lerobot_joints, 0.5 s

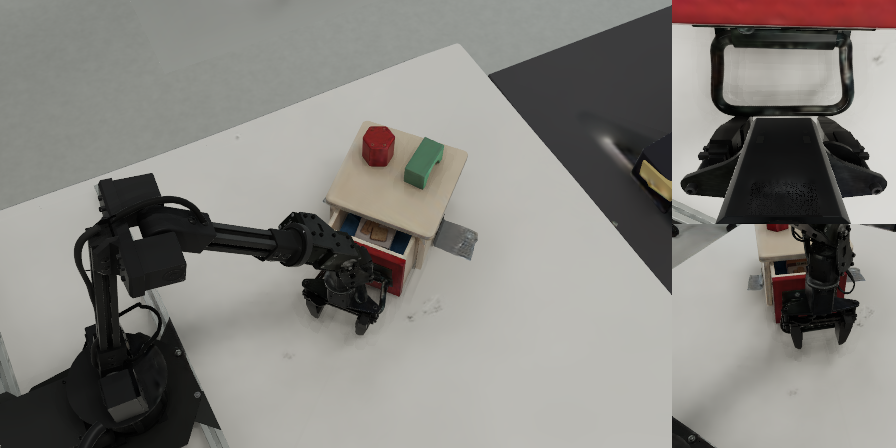R joints -2 11 31 1 47 -45, 280 -11 42, -2 0 -100, 67 -74 -1, 55. Camera 98 -405 977, 21 48 -85, 91 -42 -1
{"j1.pos": -2.0, "j2.pos": 11.1, "j3.pos": 31.5, "j4.pos": 1.0, "j5.pos": 47.0, "j6.pos": -44.9, "grip.pos": 99}

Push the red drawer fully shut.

{"j1.pos": 3.3, "j2.pos": 15.4, "j3.pos": 24.2, "j4.pos": 0.0, "j5.pos": 49.7, "j6.pos": -39.6, "grip.pos": 100}
